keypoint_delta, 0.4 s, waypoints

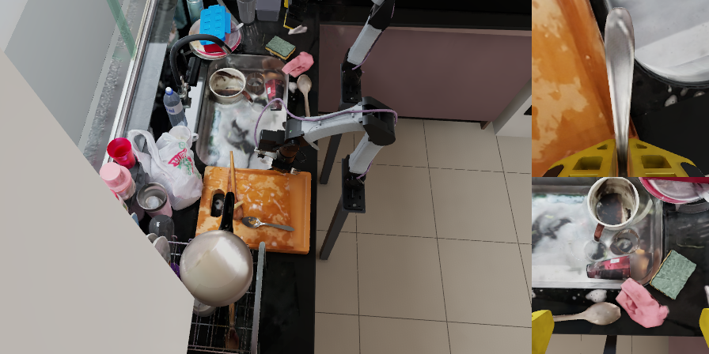R 75 1070 1179, -46 89 2, 4 -1 100, 94. L 52 1297 697, -14 99 10, 35 -4 94, 7. Camera 1379, 0 89 45, 100 0 0

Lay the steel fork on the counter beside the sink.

R500500500500500495500500504 L579491576488498502483496520
